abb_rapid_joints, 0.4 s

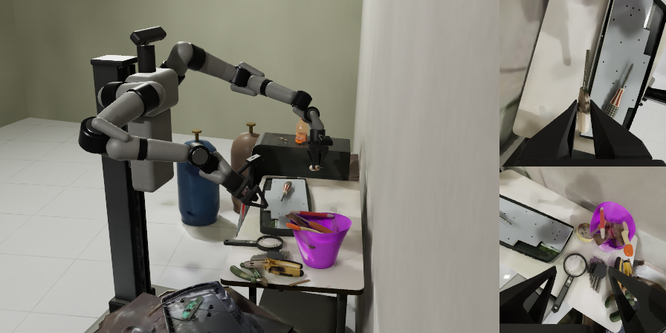R joints -9 81 -21 -137 54 30 2, 455 -199 157, 65 37 -66, 61 -78 16, 85. L joints -51 45 -48 -81 15 43 -60, 535 226 133, 9 -34 -94, -87 -49 9, 20. Camera 939 -1664 833, -31 89 -34, 94 33 0
T_ROB_R: MoveAbsJ [-8.8,80.7,-20.7,-136.9,53.9,29.9,1.5], vmax, fine, tool0;
T_ROB_R: g_MoveTo 84.9;
T_ROB_L: MoveAbsJ [-51.5,45.0,-47.7,-81.4,15.4,43.2,-60.4], vmax, fine, tool0;
T_ROB_L: g_MoveTo 20.3;

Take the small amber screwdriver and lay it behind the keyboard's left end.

T_ROB_R: MoveAbsJ [-4.2,69.6,-17.5,-137.6,41.0,54.5,19.6], vmax, fine, tool0;
T_ROB_R: g_MoveTo 85.7;
T_ROB_L: MoveAbsJ [-52.5,37.3,-52.7,-69.5,-3.0,44.7,-55.1], vmax, fine, tool0;
T_ROB_L: g_MoveTo 0.0;
